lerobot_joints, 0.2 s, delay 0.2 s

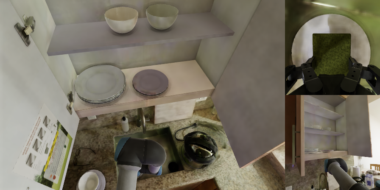R joints -200 -11 96 -171 -82 -118, 558 -19 64, -2 16 -99, 99 14 1, 63. Camera 147 5 1455, 63 -16 -76, -24 -97 0
{"j1.pos": -199.8, "j2.pos": -11.1, "j3.pos": 96.5, "j4.pos": -171.2, "j5.pos": -82.0, "j6.pos": -118.4, "grip.pos": 74}

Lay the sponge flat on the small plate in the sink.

{"j1.pos": -199.6, "j2.pos": -10.9, "j3.pos": 96.5, "j4.pos": -171.2, "j5.pos": -81.9, "j6.pos": -118.3, "grip.pos": 74}
